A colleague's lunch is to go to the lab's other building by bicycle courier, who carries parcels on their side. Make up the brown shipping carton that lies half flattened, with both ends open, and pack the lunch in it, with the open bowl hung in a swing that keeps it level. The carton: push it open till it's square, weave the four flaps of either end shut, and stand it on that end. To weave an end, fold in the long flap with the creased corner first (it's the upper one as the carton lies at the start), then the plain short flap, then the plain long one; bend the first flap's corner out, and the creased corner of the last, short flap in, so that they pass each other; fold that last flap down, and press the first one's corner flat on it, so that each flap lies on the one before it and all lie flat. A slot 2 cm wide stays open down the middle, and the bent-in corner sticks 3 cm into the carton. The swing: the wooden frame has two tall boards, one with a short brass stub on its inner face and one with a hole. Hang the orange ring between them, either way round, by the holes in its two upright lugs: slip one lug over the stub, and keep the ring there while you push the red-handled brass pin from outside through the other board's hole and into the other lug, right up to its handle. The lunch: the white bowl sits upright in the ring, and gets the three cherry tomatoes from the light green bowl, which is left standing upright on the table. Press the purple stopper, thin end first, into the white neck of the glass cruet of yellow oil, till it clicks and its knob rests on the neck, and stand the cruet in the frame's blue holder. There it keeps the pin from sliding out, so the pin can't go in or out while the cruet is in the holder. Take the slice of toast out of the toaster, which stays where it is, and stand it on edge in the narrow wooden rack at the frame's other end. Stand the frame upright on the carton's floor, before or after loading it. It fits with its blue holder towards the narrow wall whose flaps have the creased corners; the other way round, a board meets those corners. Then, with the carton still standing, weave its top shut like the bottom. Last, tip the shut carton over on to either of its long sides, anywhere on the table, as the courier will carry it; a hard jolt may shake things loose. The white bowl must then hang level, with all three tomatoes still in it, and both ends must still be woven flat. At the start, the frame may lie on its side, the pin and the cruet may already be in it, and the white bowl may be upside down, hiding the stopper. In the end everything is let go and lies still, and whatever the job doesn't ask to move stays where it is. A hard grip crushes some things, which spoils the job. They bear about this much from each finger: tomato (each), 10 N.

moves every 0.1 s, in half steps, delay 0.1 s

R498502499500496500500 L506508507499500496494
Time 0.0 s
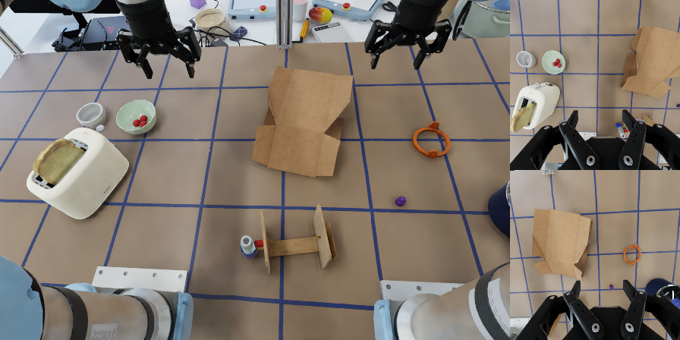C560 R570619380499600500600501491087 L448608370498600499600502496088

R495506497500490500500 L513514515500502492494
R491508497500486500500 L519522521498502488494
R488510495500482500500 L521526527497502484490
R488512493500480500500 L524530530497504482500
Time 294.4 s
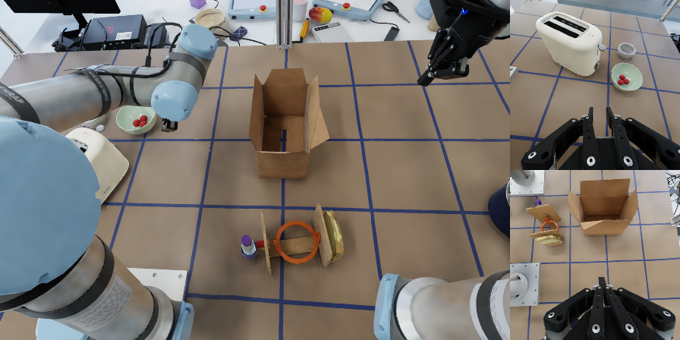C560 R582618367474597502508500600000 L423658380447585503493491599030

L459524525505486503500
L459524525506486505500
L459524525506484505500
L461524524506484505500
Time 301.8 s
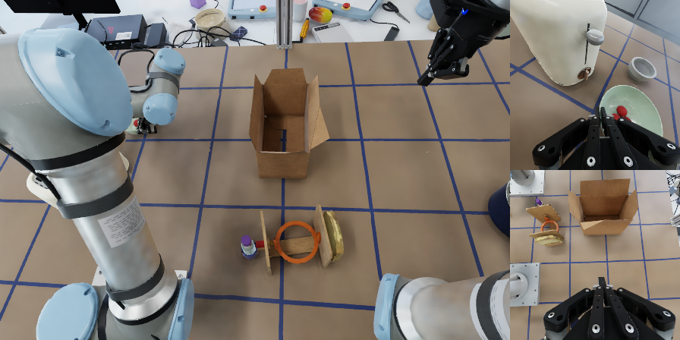C560 R582618367474597502508500600000 L390683396440580493462479590007

L499480502
L498480501
L498480501
L498482501
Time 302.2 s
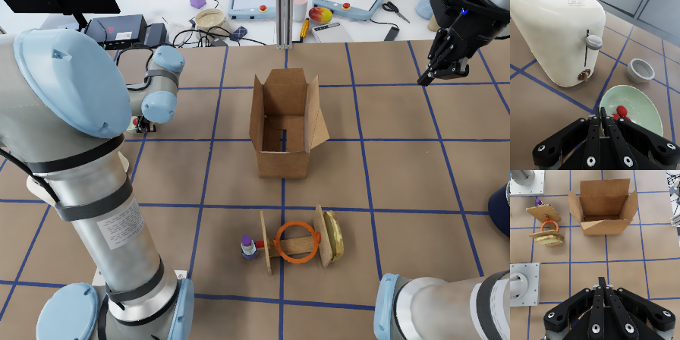C560 R582618367474597502508500600000 L390681396440580493462479590007

L498482501
L499484502
L499486502
L499488502
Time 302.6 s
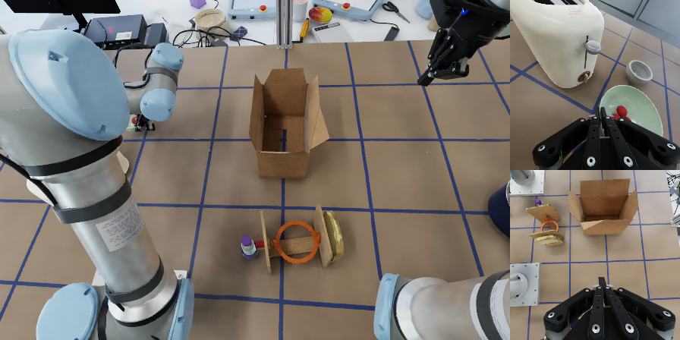C560 R582618367474597502508500600000 L390679396440580493462479590007

L498488501
L500488500
L500488500
L498488501
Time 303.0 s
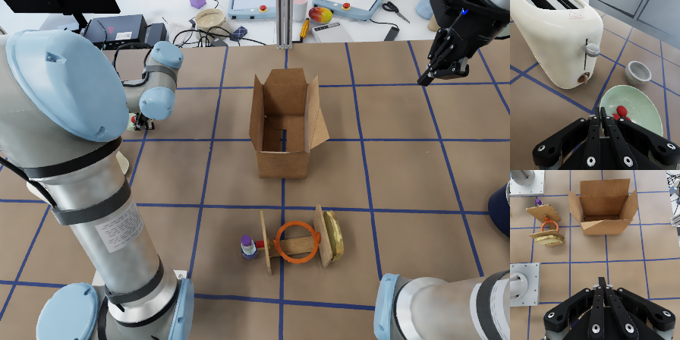C560 R582618367474597502508500600000 L390678396440580493462479590007

L498490501
L499490502
L499490502
L499490502
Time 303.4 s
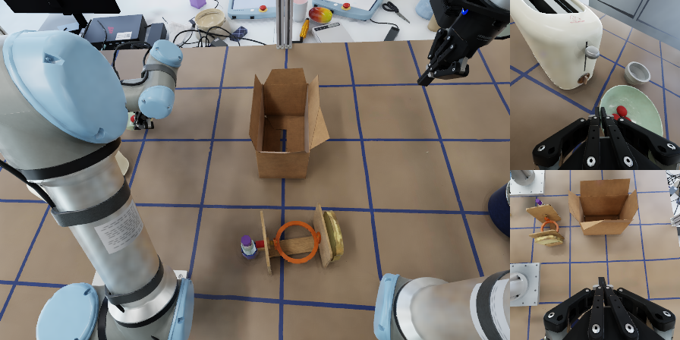C560 R582618367474597502508500600000 L390677396440580493462479590007

L498488501
L498490501
L500492500
L498494501
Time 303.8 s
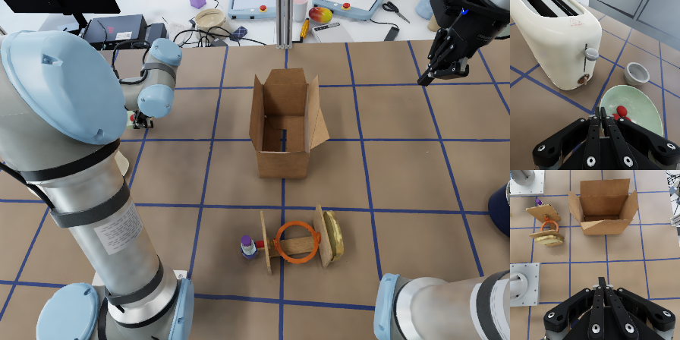C560 R582618367474597502508500600000 L390676396440580493462479590007

L498496501
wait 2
L493498512503500495494
L488498522503500491494
L483498532506500486494
L480498539506500484494
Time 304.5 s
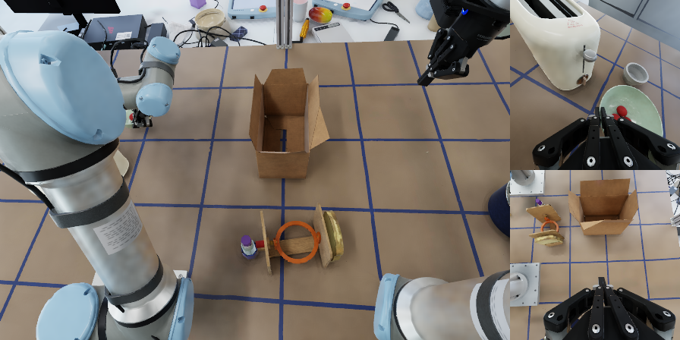C560 R582618367474597502508500600000 L389676397442581494461479590007

L479498542507500481494
L480500539506500484494
L480502539505500482494
L479502540505500482494
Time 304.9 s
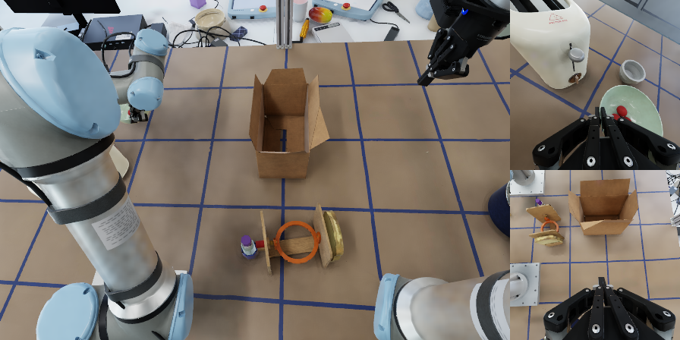C560 R582618367474597502508500600000 L387675402448585496460479589007

L479502540505500482494
L479502540505500482494
L480502537506500484494
L481502535506498486494
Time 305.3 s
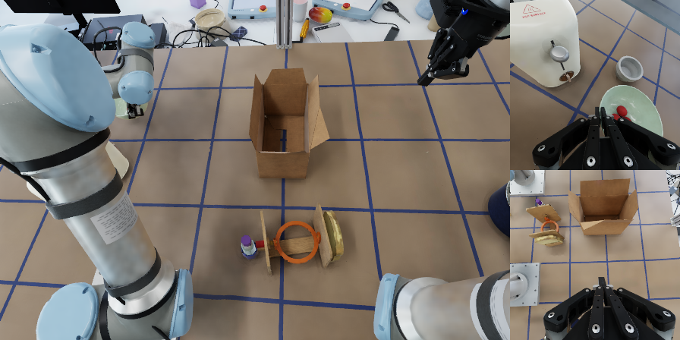C560 R582618367474597502508500600000 L384675407454589498458480589007

L484502530504498486494
L485502527505500488494
L487502525503500489494
L488502522503500489494
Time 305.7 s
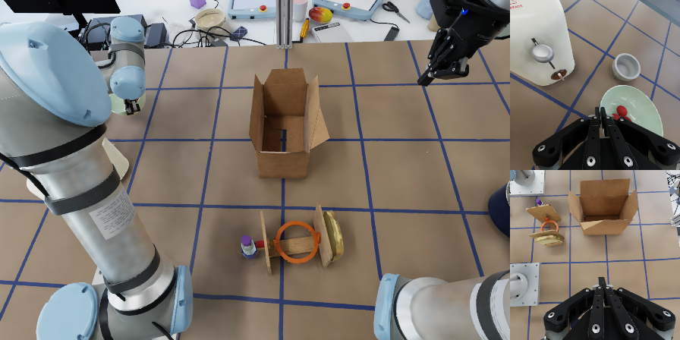C560 R582618367474597502508500600000 L382675411459591500457481588007

L489502520503500491494
L491502519502500491494
L493502517502500493494
L492504515502500493494
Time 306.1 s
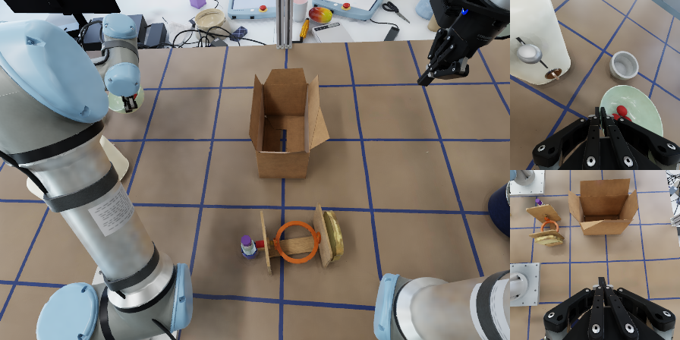C560 R582618367474597502508500600000 L381674413462593501456481588007

L494504514502500493494
L493504512502500493494
L495504512
L495504510
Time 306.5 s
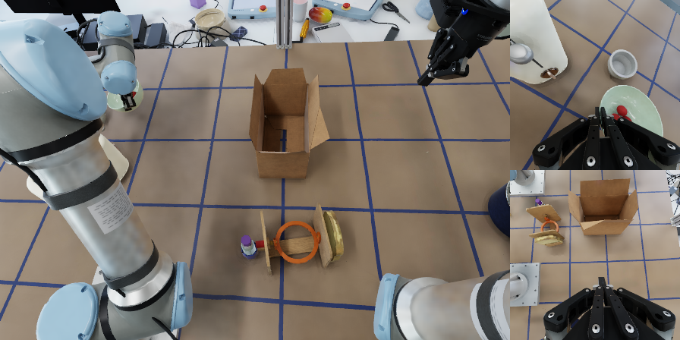C560 R582618367474597502508500600000 L380674415465594502456481588007

L497504509501500496494
L496504507
L496504507
L496502507501500496494
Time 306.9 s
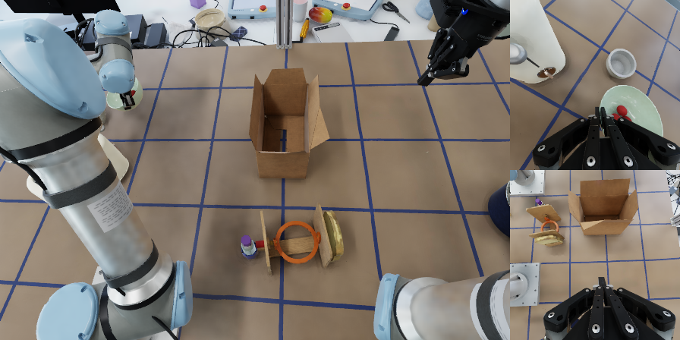C560 R582618367474597502508500600000 L379674416466594503455481588007

L496502507
L496502507
L498504507501500496494
L498504507
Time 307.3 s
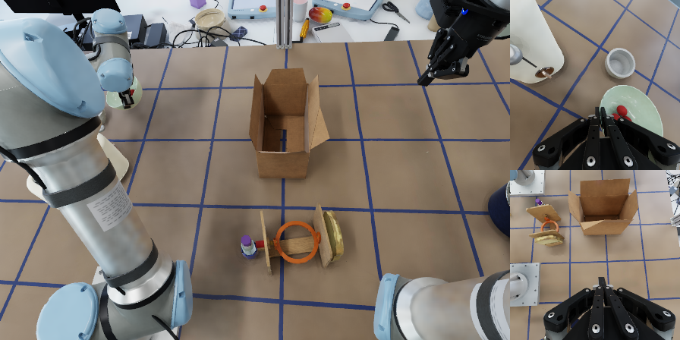C560 R582618367474597502508500600000 L379674417467594503455482587007

L498504507
L498504507501500496494
L497504505
L497504505
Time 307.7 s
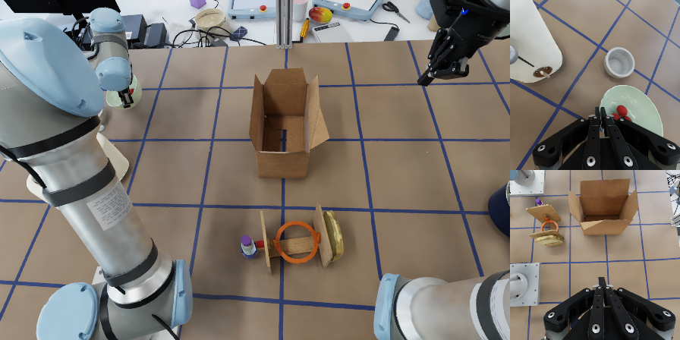C560 R582618367474597502508500600000 L378674418469595504455482587007

L499504502
L501504502
L500504500
L500504500
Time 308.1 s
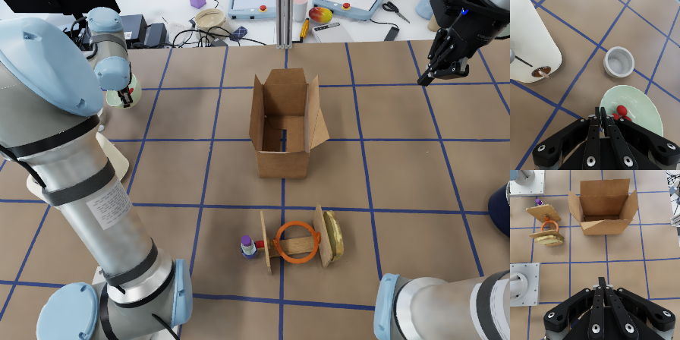C560 R582618367474597502508500600000 L378675418469595504455482587007

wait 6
L491496497502500493494
L481490493504500486494
L471486488509500481494
L466482485510500476494
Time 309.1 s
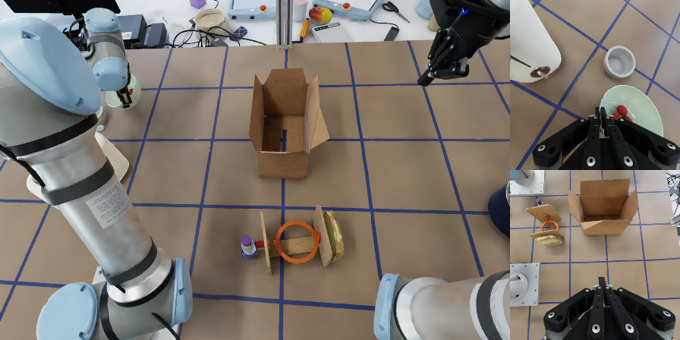C560 R582618367474597502508500600000 L377675417473596504454483587007

L467484487510500478494
L466482485510500478494
L464482486510500476494
L464482484512500476494
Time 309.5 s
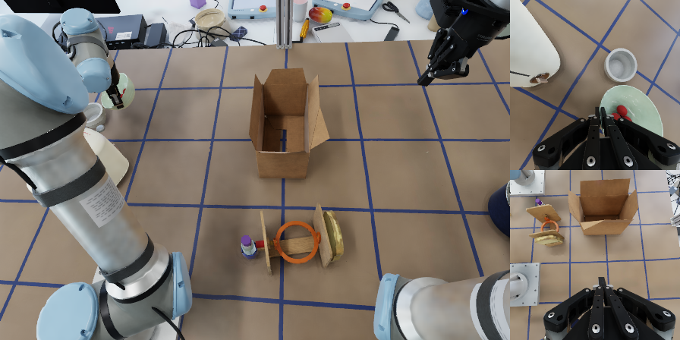C560 R582618367474597502508500600000 L373673416482598508452484587007

L462480484511500474494
L466484485510500478494
L466484485512500471494
L466486485516500464494
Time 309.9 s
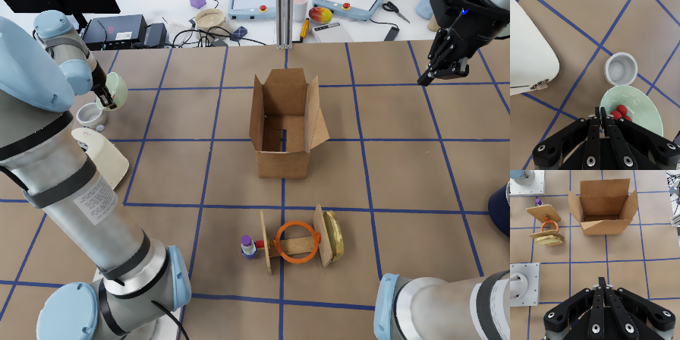C560 R582618367474597502508500600000 L368671414493599513451485586007

L469488486515500466494
L473488487519500459494
L478488490522500454494
L480488489524500447494
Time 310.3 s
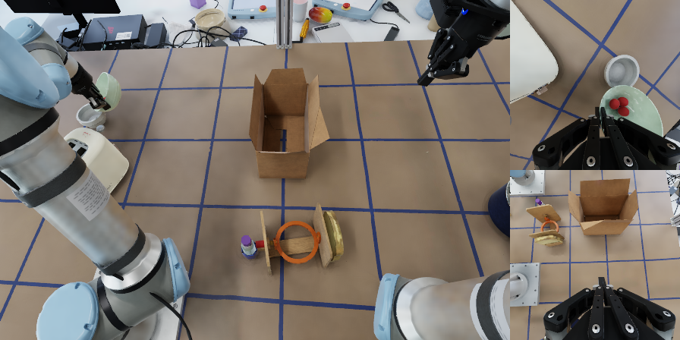C560 R582618367474597502508500600000 L365670413508598519449488585007

L480488489525500443494
L478486490526500440494
L476486490526498440494
L476486490525498443494
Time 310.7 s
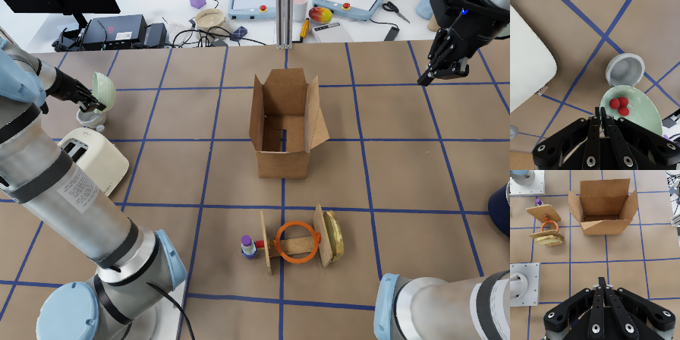C560 R582618367474597502508500600000 L362668411531590529446492584007

L474486491525498443494
L474484491522498449494
L477486492522500454494
L479486492519500459494
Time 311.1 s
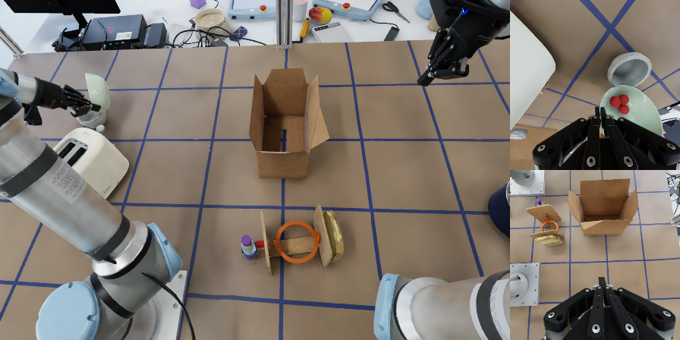C560 R582618367474597502508500600000 L359667410551578537444496583007

L481488493516500464494
L481490493515500466494
L483492493514500469494
L484492494514500469494
